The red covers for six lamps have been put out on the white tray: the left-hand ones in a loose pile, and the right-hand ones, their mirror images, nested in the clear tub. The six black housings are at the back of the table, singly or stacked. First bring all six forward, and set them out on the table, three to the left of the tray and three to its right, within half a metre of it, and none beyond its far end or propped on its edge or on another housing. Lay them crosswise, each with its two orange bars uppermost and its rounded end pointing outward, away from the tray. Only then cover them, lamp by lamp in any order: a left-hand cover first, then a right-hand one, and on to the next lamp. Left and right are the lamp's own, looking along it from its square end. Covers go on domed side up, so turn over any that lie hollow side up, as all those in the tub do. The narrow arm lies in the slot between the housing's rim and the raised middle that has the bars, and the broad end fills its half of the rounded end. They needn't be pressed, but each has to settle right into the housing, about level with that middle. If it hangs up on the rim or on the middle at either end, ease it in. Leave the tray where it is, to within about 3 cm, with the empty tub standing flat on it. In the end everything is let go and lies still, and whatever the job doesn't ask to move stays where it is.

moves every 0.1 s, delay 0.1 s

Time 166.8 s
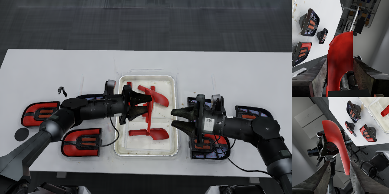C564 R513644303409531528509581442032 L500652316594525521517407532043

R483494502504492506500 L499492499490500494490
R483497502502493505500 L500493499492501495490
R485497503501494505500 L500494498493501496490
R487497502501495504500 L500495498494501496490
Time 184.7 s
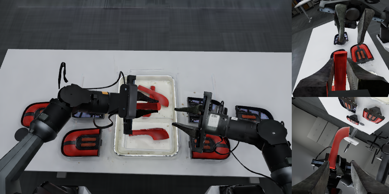C564 R514640302410528532484549414035 L504638309590543508489540409020

R486496506501494504500 L503496490503505497490
R488497505501495504500 L502496491502504497490
R489497505501496504500 L502497492502504497490
R489498505501496504500 L502498492502504498490
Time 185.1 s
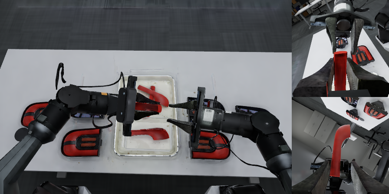C564 R510639304407525527488549414035 L505635307592540505485546412020

R489497505501496503500 L502498492502503498490
R491498504500497503500 L502499493501503498490
R494498503500498502500 L502500495
R496498502 L502502496
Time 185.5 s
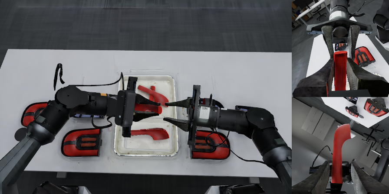C564 R507639305406523524490549413035 L505634305592538504483550415020

R497498502 L502502497
R497499502 L502503497
R497500502 L502503497
R498499501 L501503497
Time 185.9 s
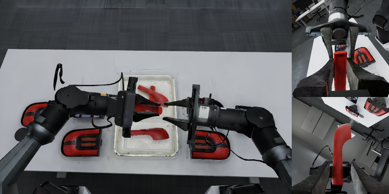C564 R507639305405522523490549413035 L505634305593538504483550415020

L501502498
hold
hold
hold
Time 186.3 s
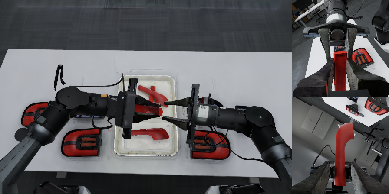C564 R506639306405522523490549413035 L506634304593537503483549415020

hold
R493504504501497502500
R488507507502495504500
R488507508502495504500
R488504506502497503500
R489502504501498502500
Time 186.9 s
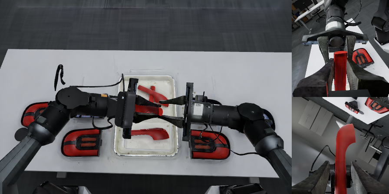C564 R503641308403518519492550413035 L506634304593537503483549415020

R490501503
R492502504
R492503505
R492503505501501500500
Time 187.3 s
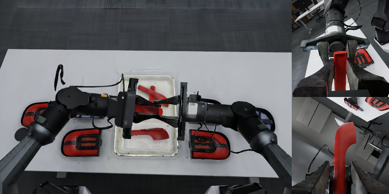C564 R499641308403516516494550413035 L506634304593537503483549415020

R493503506
R496502505
R498502504
R500501503
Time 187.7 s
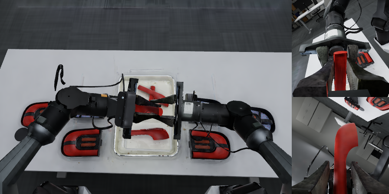C564 R497642308402515516494550414035 L506634304593537503483549415020

R501501503
R501501502
R501502503
R501501502
hold
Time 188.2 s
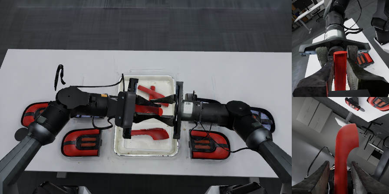C564 R497642309403516517493550414035 L506634304593537503483549415020

hold
R500500500500500500464
R500500500500500500464
R500500500500500500480
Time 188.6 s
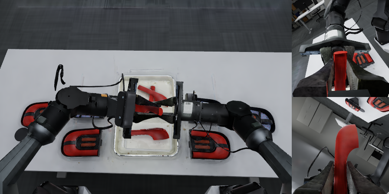C564 R497642309403516517493551414020 L506634305593537503483549415020

R500500500500500500481
R500500500500500500481
R500500500500500500481
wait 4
L500500500499500500524
L500500500499500500524
L500500500500500500519
